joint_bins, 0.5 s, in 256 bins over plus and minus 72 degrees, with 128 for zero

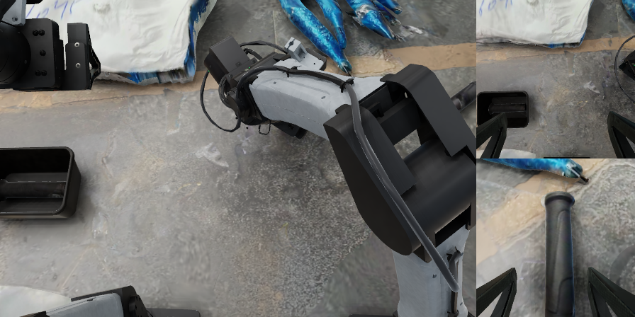R joints 37 118 78 -38 35 69, 389 -39 34, 48 -35 -80, -59 -81 0, 71. L joints 13 79 100 -84 6 10, 281 257 306, 47 0 -88, 1 -100 1, 98. Camera -1 -4 690, 39 9 -91, 4 -100 -8

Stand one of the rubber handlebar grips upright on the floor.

128 129 127 127 128 128 134 128 128 128 128 128 128 255
